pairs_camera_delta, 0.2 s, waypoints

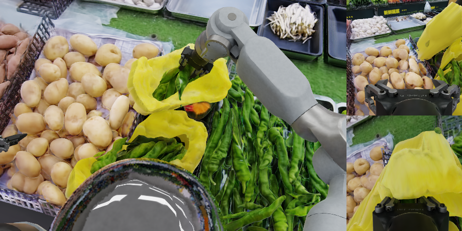R 37 -126 1079, -28 23 93, 84 53 12, 30. L -397 18 903, 49 -22 84, 79 52 -32, 102. Camera 1069, 0 -52 -85

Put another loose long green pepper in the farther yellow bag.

R: position x=+2 y=+3 z=+33 rotation rx=+2.6 ry=+4.6 rz=+3.7 grip=-11
